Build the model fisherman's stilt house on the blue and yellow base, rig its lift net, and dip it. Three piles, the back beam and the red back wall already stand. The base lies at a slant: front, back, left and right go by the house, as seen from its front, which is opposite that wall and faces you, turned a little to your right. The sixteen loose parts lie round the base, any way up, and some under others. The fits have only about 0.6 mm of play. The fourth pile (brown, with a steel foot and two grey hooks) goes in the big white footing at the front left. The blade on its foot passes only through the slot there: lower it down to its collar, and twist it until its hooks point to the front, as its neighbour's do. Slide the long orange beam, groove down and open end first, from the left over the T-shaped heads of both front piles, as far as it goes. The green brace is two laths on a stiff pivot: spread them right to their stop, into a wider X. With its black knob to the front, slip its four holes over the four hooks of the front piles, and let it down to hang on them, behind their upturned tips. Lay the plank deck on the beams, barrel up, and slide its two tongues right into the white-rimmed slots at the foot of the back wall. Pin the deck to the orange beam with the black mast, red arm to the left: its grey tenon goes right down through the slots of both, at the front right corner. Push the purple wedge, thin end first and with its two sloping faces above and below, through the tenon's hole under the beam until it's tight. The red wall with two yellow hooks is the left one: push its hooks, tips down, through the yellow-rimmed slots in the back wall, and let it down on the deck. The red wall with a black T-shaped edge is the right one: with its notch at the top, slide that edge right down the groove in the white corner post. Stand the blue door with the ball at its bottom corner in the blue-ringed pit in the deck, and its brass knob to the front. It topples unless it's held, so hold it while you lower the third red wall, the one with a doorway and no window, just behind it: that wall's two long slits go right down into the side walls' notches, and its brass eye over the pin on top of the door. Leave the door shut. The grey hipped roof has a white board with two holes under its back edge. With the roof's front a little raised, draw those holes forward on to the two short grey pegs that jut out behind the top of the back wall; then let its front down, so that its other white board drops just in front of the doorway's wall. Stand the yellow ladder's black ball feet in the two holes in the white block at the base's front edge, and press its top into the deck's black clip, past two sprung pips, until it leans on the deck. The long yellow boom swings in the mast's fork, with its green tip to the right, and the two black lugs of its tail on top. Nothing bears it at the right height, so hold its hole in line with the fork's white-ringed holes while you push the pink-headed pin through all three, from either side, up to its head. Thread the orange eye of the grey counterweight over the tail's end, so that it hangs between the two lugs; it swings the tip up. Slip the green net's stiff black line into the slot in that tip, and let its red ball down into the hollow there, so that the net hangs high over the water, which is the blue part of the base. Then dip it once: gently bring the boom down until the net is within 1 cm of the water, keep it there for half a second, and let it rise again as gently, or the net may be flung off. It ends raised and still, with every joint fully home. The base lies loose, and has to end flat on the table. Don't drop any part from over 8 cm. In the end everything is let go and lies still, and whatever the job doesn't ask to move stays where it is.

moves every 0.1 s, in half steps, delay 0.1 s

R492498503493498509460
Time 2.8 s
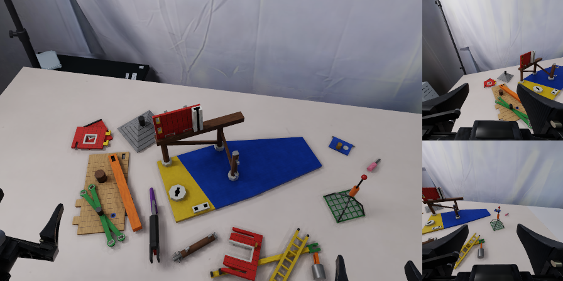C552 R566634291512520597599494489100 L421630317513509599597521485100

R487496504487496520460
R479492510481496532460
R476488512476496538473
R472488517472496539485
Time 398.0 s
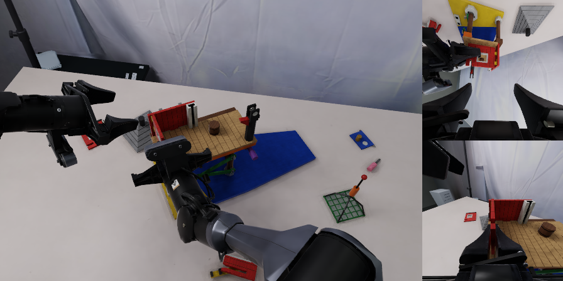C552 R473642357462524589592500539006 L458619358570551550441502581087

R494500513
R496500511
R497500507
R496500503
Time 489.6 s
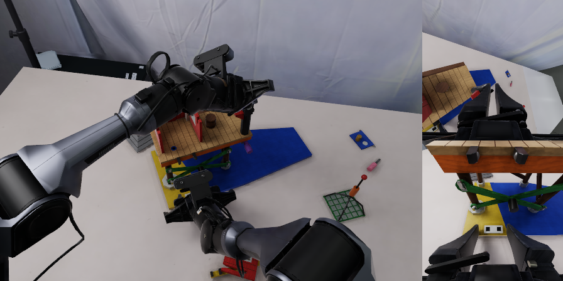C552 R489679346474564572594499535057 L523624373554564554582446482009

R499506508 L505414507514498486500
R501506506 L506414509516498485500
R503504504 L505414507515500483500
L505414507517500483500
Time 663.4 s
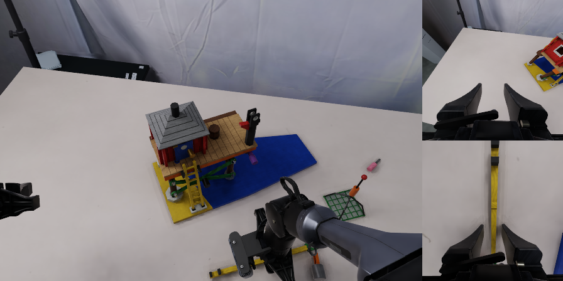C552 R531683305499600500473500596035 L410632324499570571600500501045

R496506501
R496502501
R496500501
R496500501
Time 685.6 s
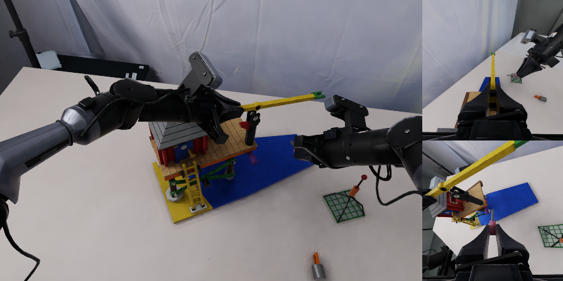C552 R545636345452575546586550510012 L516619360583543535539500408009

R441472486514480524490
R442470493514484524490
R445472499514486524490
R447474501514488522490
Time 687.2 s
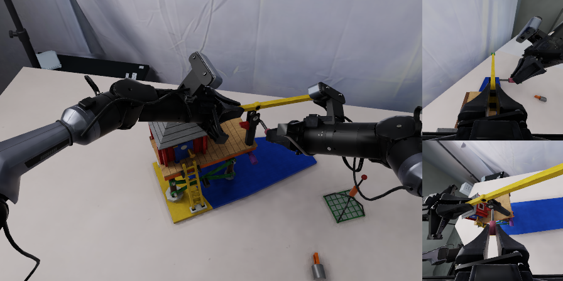C552 R530627350432555548572564528012 L516619360583543535539500408009

R492504501
R492504501
R492502501
R492502499
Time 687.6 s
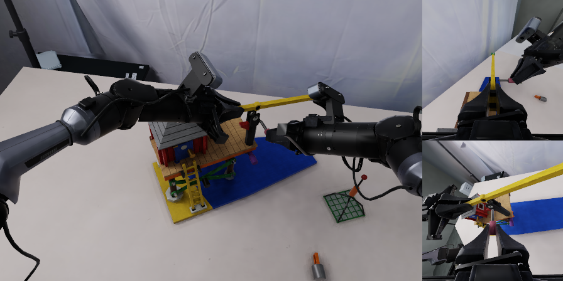C552 R529627350432555548572564528012 L516619360583543535539500408009

R492502499
R494500499
hold
hold
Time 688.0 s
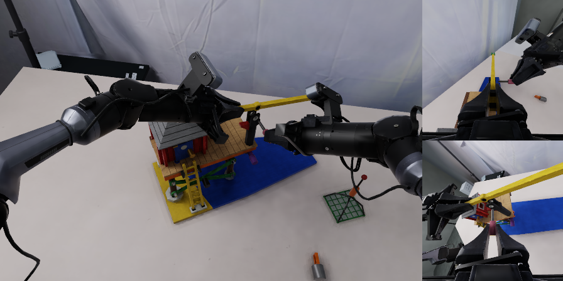C552 R529628350431555547571564529012 L516619360583543535539500408009

hold
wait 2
L494500503
L489502506500498498492
L485504509
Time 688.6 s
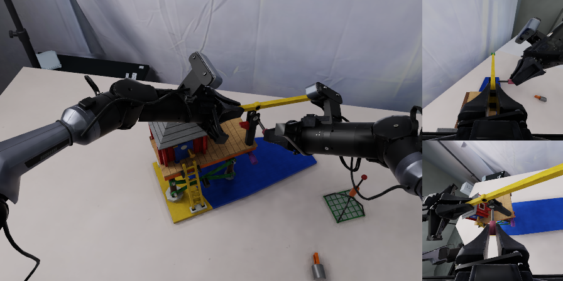C552 R528627350431555548571564529012 L516618360583542535539500408009

L487504506
L487506506
L490506504
L495508497
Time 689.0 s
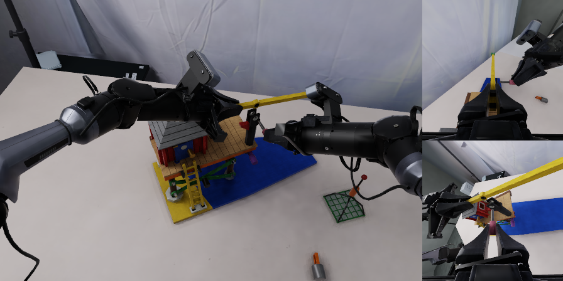C552 R528627350431555548571564529012 L515618361584541536540500408009

L501510494
L501510494
L499510494
L499510494
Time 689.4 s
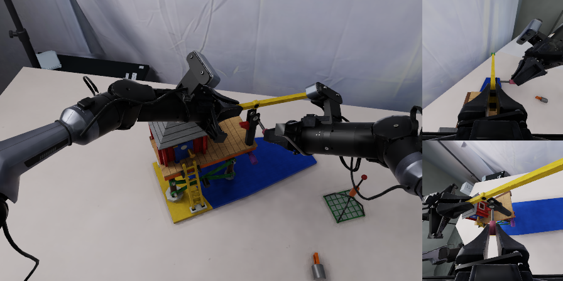C552 R528627350431555548571564529012 L515618361584541536540500408009

L499508496
L497506496
L497506496
L497506496
L497504496
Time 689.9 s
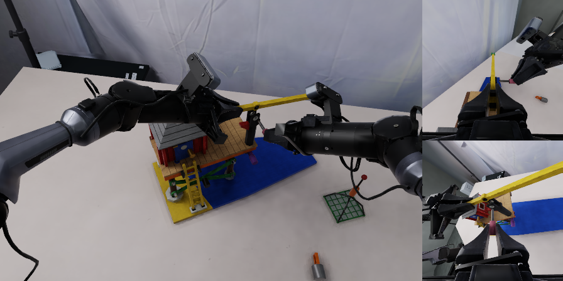C552 R528627350431555548571564529012 L515619360583542536540500408009

hold
hold
hold
L500496500
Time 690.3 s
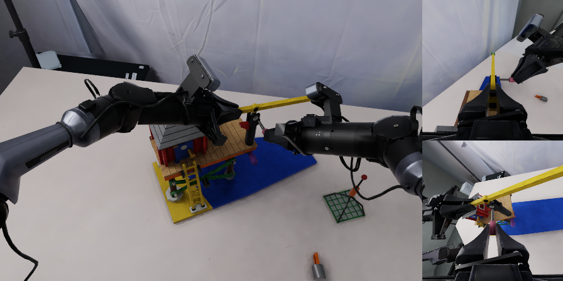C552 R528627350431555548571564529012 L515620360583542536540499408009

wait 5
L500502500
L500506498
L500510498
L500514498
L500510498
L500508500
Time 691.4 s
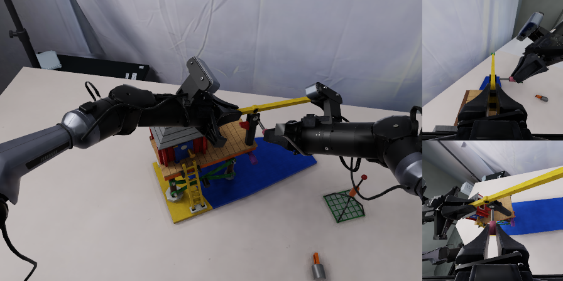C552 R528628350431555548571564529012 L515621360583542536540500408009

L500506500
L500504500
L500504500
L500506500
L500504500
L500504500
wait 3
L499500496498502502492
L497498494497502507492
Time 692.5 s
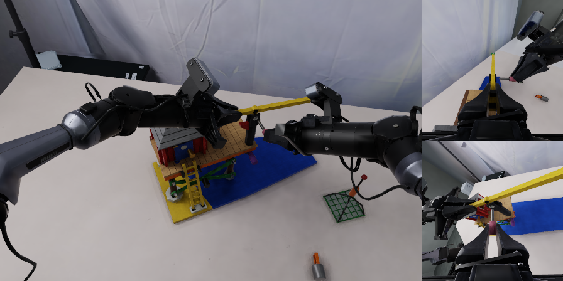C552 R528628350431555548571564529012 L515621360583542536540500408009

L494498501
L491494508500498502492
L495490509
L499492506
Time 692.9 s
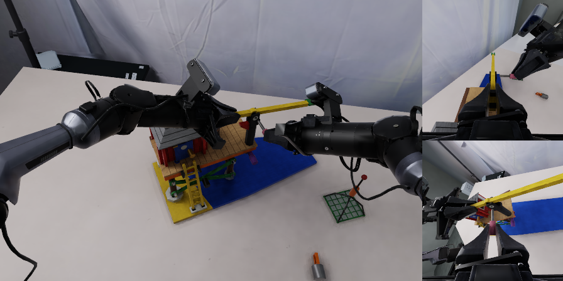C552 R528628350431555548571564529012 L514623360582545536540500408009

L505492503
L508492501
L508492499
L506492499
L504492499
L502492500
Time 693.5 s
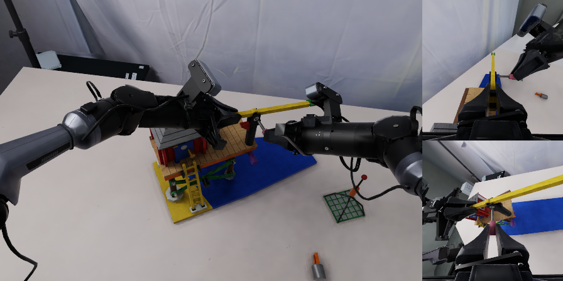C552 R528628350431555548571564529012 L515623359582545536540500408009

L496492503
L491492506
L491494508
L493494507
L493494509
L495496509
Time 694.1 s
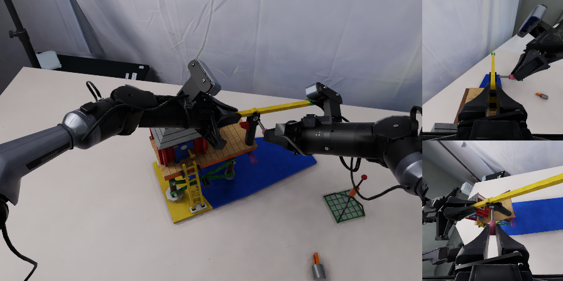C552 R528628350431555548571564529012 L515623360582544536540500408009

L500494502
L506494497
L504494497
L502494500
L502494500
L502496500
L500496500
L500494500
L500496500
L500496500
L500496500
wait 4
R498500500 L500502502
L502508502502502498492
R496500503 L502512502
R496500503500498500490 L500518502
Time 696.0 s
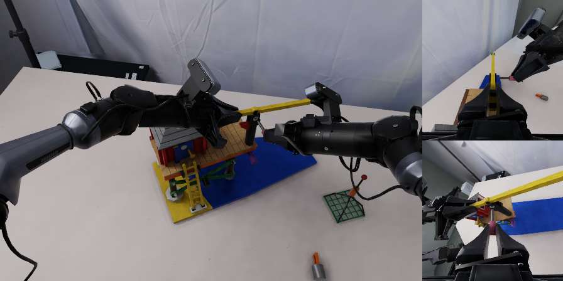C552 R528628350431555547571564529012 L515622360583543536540500408009

R497500505 L498522502
R499498508 L496526503
R499496508 L496524503
R499494508 L497522505
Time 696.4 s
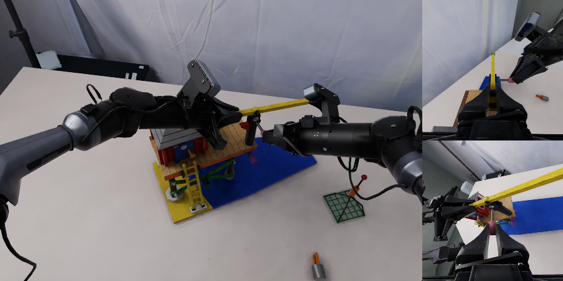C552 R528628350431555546570565529012 L515622359584541536539501408009

R499492506 L497520505
R499492506 L497520505
R501492504 L499520504
R501494504 L499518504
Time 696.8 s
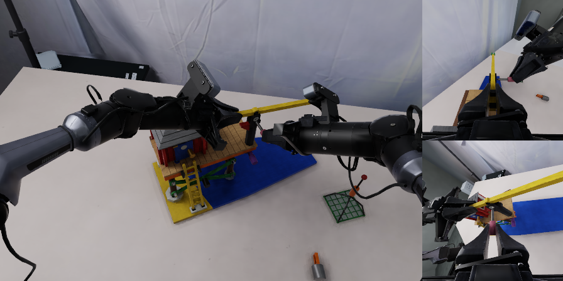C552 R528628351430555546570565529012 L515623360583542536540501408009

R501496504 L498514502
L498506500
hold
hold
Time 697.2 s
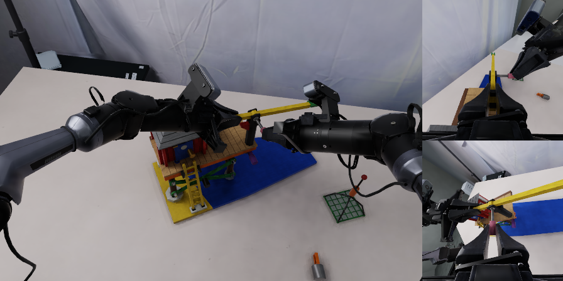C552 R528628351430554547570565529012 L515625360583543536540500408009

hold
L500500500
R498500502 L502502500
L502504500
R499500504 L502504500
hold
R499500504
